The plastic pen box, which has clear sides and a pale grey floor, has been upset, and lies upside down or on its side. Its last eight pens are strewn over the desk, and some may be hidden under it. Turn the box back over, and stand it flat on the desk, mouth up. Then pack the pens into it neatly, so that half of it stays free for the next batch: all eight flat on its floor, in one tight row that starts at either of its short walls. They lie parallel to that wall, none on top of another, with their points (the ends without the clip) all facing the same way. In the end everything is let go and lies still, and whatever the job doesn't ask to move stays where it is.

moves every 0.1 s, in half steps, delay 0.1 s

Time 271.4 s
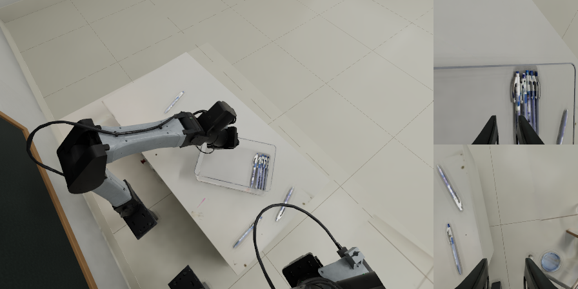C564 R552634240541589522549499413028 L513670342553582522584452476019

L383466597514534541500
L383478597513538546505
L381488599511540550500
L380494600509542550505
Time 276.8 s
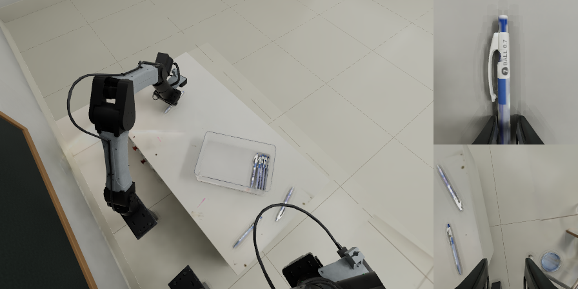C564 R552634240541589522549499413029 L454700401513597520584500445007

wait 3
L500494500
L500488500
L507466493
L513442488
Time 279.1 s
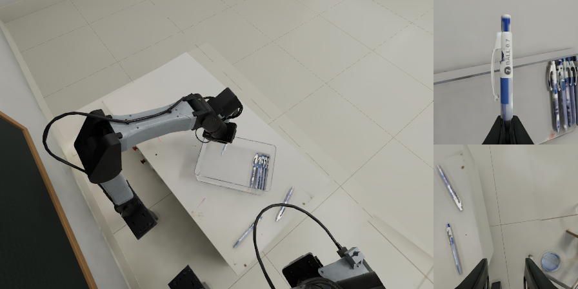C564 R552634240541589522549499413029 L516673335540591512588466466007

L613498413490474466500
L594512430492478474500
L563518465496482484500
L540516487499486490500
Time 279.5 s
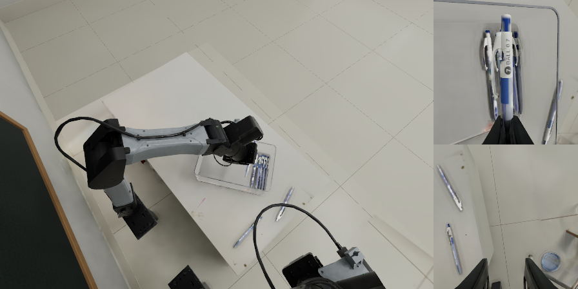C564 R552634240541589522549499413029 L532675319550586509585454473007

L521502505502488493500
L513494507504492493500
L508494509503494494500
L505494509504496496500
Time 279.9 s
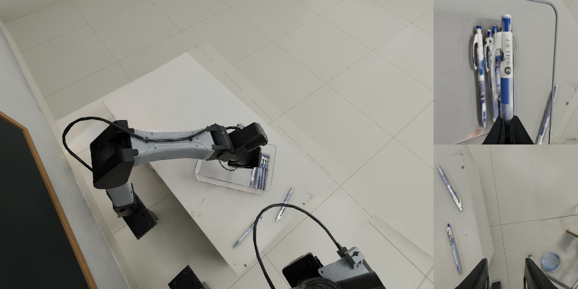C564 R552634240541589522549499413029 L533676319551585511585452478007

L504496507
L504496507
L504498504
hold
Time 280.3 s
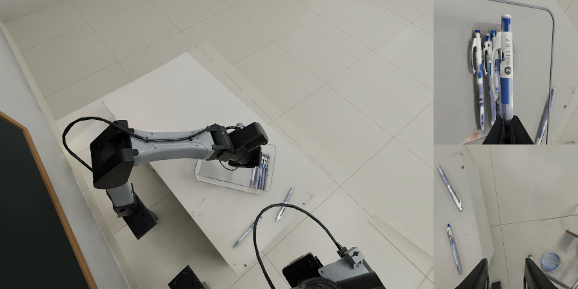C564 R552634240541589522549499413029 L534675320552585512585452478007

hold
hold
hold
hold
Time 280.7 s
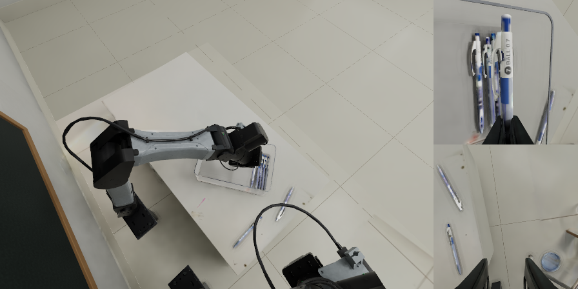C564 R552634240541589522549499413029 L534675321552585513585452478007

L497508497
L496516498
L489548500
L486574502
L487592504
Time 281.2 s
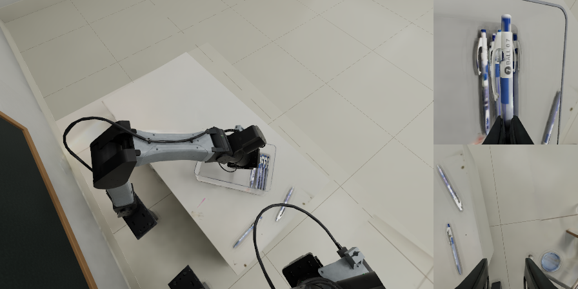C564 R552634240541589522549499413029 L531682320550585513585453478007

L497594506
L514570506502500493500
L525548506502500490500
L527520508503500489500
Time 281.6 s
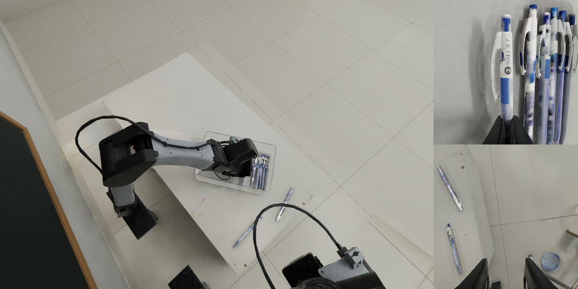C564 R552634240541589522549499413029 L529697319548587512587455478007

L522508509502500490500
L513502507502500493500
L508502506
L503504503
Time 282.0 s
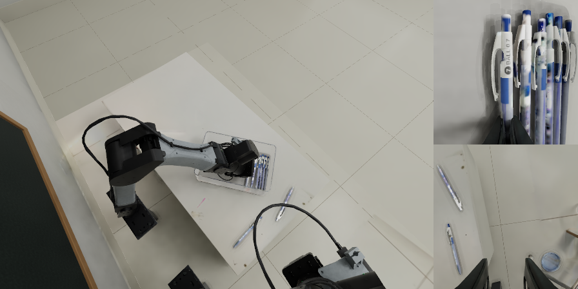C564 R552634240541589522549499413029 L532698320552584513584451478007

L501504501
L499506501
L500506503
L499504501
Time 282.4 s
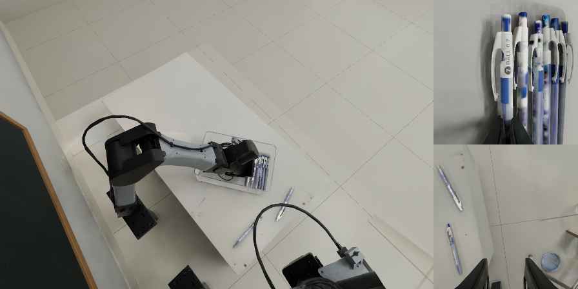C564 R552634240541589522549499413029 L532698320553584513584451478007

hold
hold
hold
R497506503 L500500500499500501510
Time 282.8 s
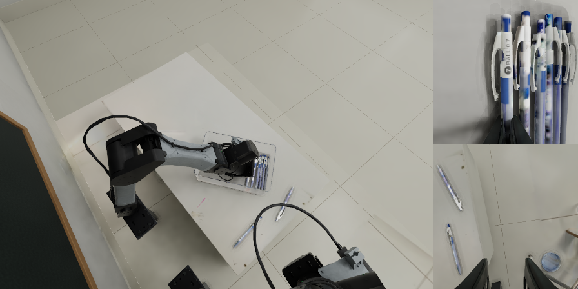C564 R552634240541589522549499413029 L532698320552584513584451478007

R494510505499498501500 L500500500499500501510
R478534515497496506500 L500494500499500499508
R464556526496494507500 L494494500
R444588539493490510500 L493468501502500496500
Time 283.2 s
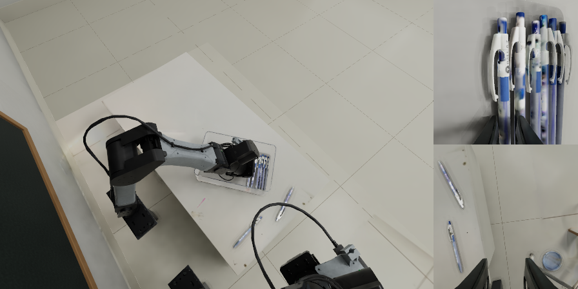C564 R549639243536591522552500414029 L533698320553584513584450478016

R436604546493490510500 L490442504503500489500
R433616552491488508500 L480406511508502482500
R436620555491488508500 L475372518512504475500
R440618556491488505500 L453360528520510481500
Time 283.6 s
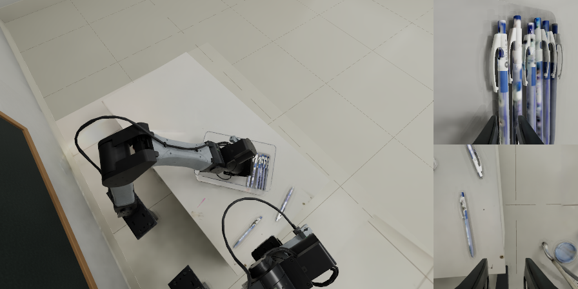C564 R535659251524595519562500422029 L530690321557580515581446477016

R445614558494490505500 L430368533527516491500
R455596551497494503500 L391390539531522509500
R465582547499496501500 L363410542535524525500
R484556532 L346420541534526536506
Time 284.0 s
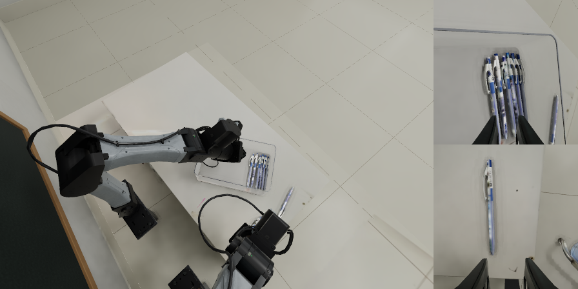C564 R524676259516597517570501428029 L518669329562575524578447466016

R494536522500504497500 L338426538533528541506
R504516510502506496500 L338422538530528543506
R505508506 L342412540529528542500
R503508497 L343408535526526539500
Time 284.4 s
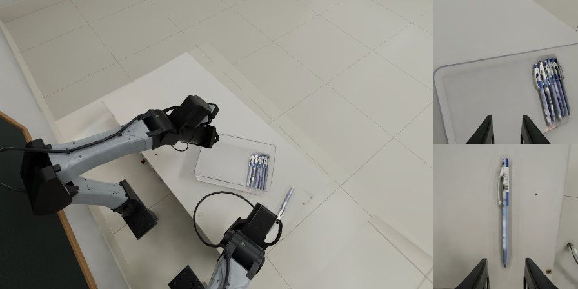C564 R523680262517597519569502428029 L493657339549581532583468454024

R502508496 L342412531520524539500
R500508494 L344416527516522537500
R499508493 L351416523513520534500
R499508493 L372426513509518530506
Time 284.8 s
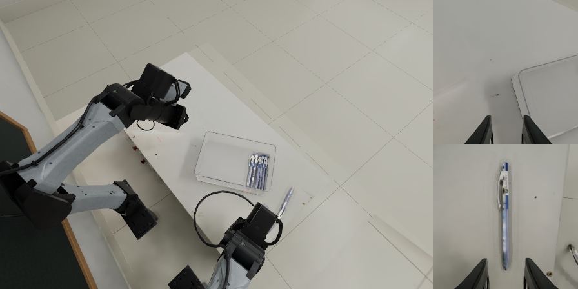C564 R524680262518597518569501427029 L468643349535585540586488450024

R499506496 L392436506508518526506
R500504497 L432460492502518517500
L462478489500516511500
L488488484497516506500
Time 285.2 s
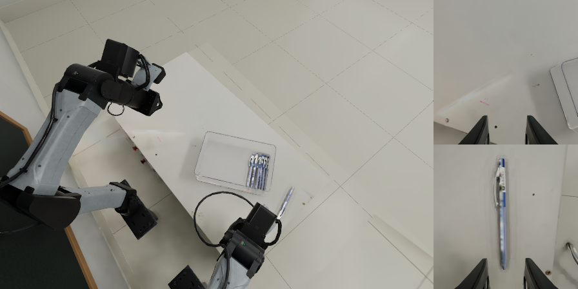C564 R524681261518597517568500427029 L453636352526587542586499448029

L499488487499512501500
L505484490503510497500
L503482492504506496500
L503482494504504496500
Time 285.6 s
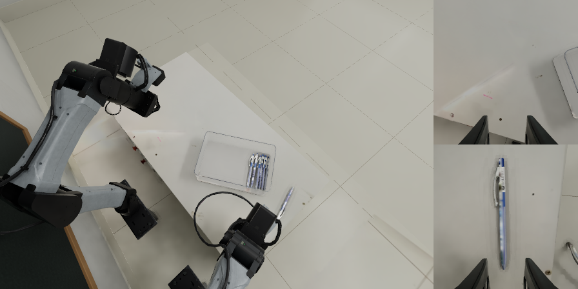C564 R524681261518597517568500427029 L453636351526588539583500445029

L503482494504504496500
L503482494504504496500
L502484496
L502490496
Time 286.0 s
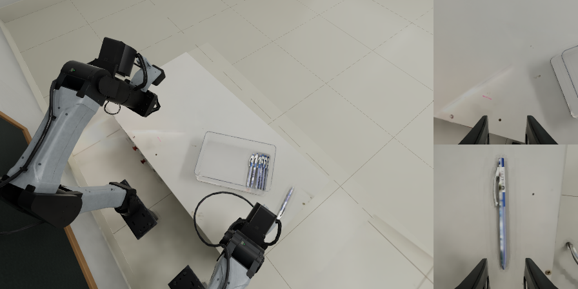C564 R524681261518597517568500427029 L454635351528587540582500443029

L500494497
hold
hold
hold
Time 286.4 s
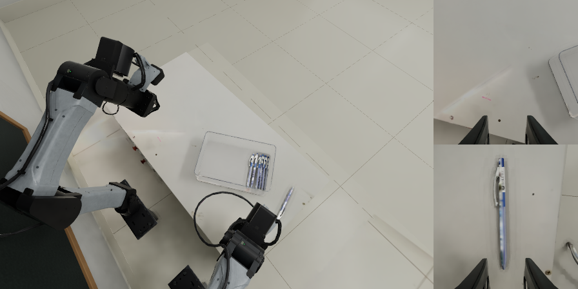C564 R524681261518597517568500427029 L454634350529587540582499443029

hold
R500508503
R501516504
R505546511
R512570519
R516580523
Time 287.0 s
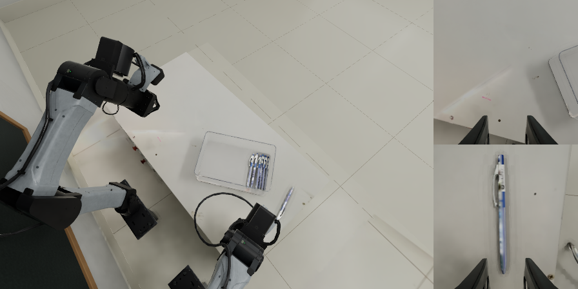C564 R523687261516598515568499427029 L454634350529587540582499443029

R522574529
R525550532509498495500
R523534530510498493500
R519516523509498495500
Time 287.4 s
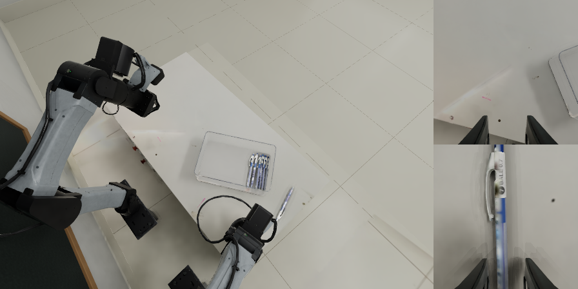C564 R525699263516598514568499427029 L454634350529587540582499443029

R514508517507498496500
R510502510
R504502507
R503502503
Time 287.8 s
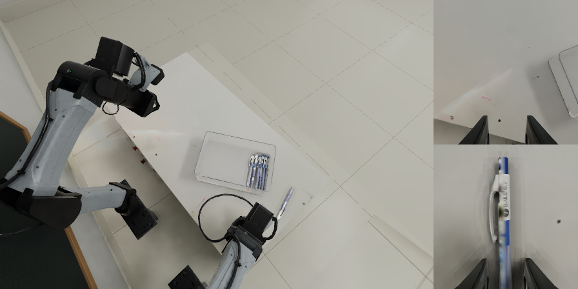C564 R526700265518597517569500427029 L454634350529587540582499443029

hold
hold
hold
R500502500501500501478
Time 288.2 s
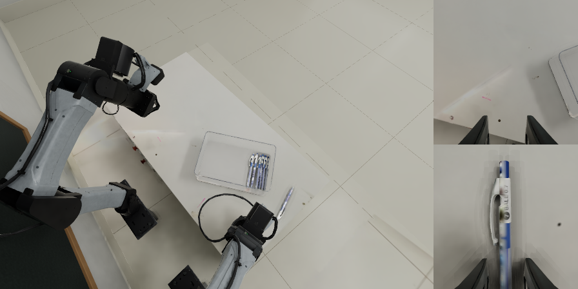C564 R526700265518597517569500428029 L454634350529587540582499443029

R500502500501500501478
R500500500500500500489
hold
hold
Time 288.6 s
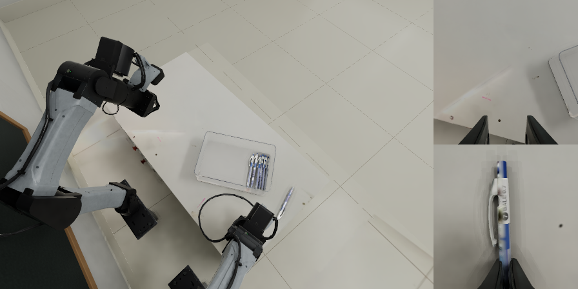C564 R527700266517597517569500428007 L454634350529587540582499443029

hold
R499496499
R499492499
R499466501
R500438503
R502390517
R508354529
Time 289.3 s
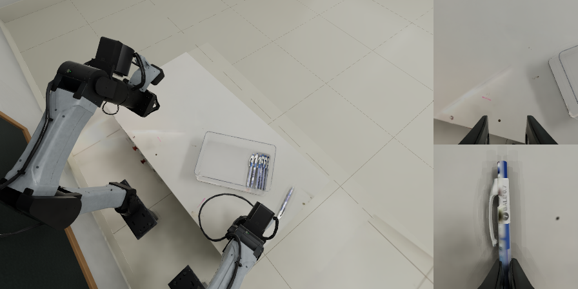C564 R527694266516597516569500428007 L454634350529587540582499443029

R503342544499494493500
R493352545492488491500
R488392566481470477500
R492432587471456464500
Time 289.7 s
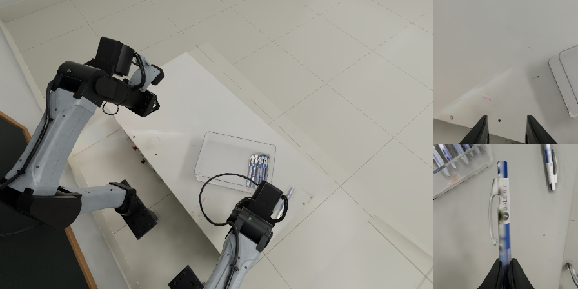C564 R529669278522595522575498434007 L454634350529587540582499443029

R498474615462446451500
R512488635459440439500
R524500645465450440500
R530508648473458443500
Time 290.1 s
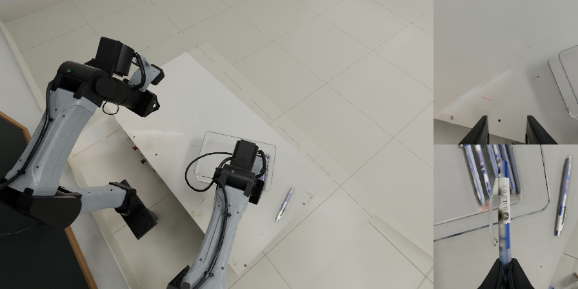C564 R526670300537592512588469464007 L454634350529587540582499443029

R530514628484476457500
R527518610492486469500
R519506573501494480500
R514494547503498486500
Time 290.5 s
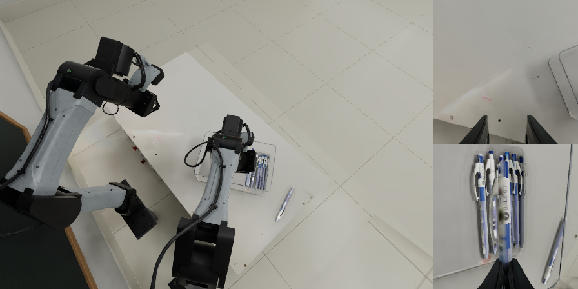C564 R529677318549587509586454478007 L454634350529587540582499443029

R508484526505500490500
R505480520505500490500
R502484514503500492500
R503486511503500492500
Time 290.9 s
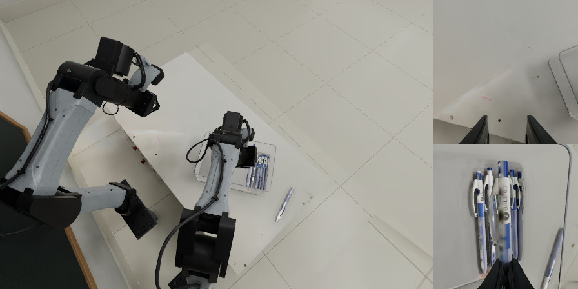C564 R530677319550586510585453478007 L454634350529587540582499443029

R501488513503500494500
R501488513503500494500
R500490511503500494500
R500492506
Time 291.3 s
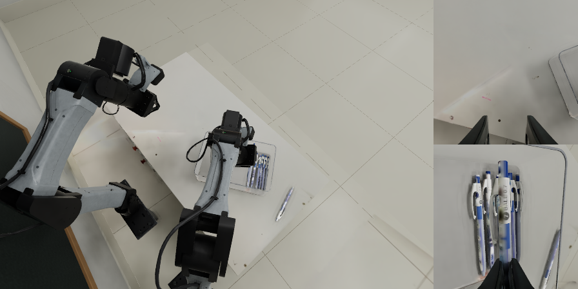C564 R530676321552585511585451478007 L454634350529587540582499443029

R501496501
hold
hold
hold
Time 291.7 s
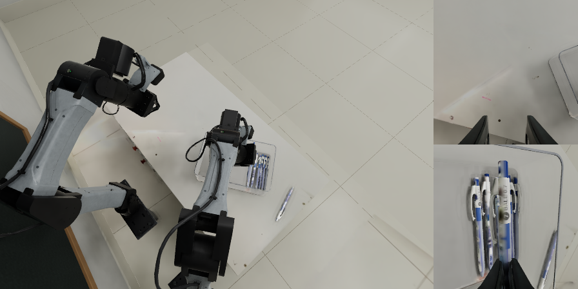C564 R530675321553584511584450478007 L454634350529587540582499443029

hold
R500508500
R499516501
R493552501
R487588498
R483614494
